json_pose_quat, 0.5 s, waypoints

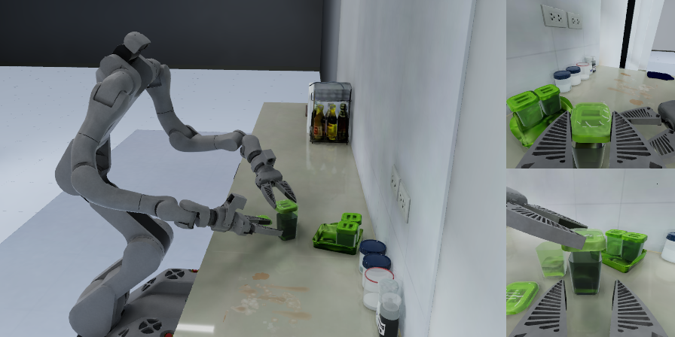R 540 -207 55, 81 47 -34, 50 -86 0, 85. L 577 -161 133, 47 -80 -37, -86 -50 -1, 72. Camera 643 -1827 873, -10 93 -34, 99 11 0
{"right": {"position": [0.540, -0.207, 0.055], "rotation": [0.149, -0.791, -0.214, -0.553], "gripper": 0.085}, "left": {"position": [0.577, -0.161, 0.133], "rotation": [0.277, 0.717, -0.415, 0.487], "gripper": 0.072}}

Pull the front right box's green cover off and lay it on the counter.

{"right": {"position": [0.574, -0.276, 0.087], "rotation": [0.113, -0.831, -0.180, -0.514], "gripper": 0.086}, "left": {"position": [0.500, -0.160, 0.118], "rotation": [0.265, 0.730, -0.394, 0.492], "gripper": 0.068}}
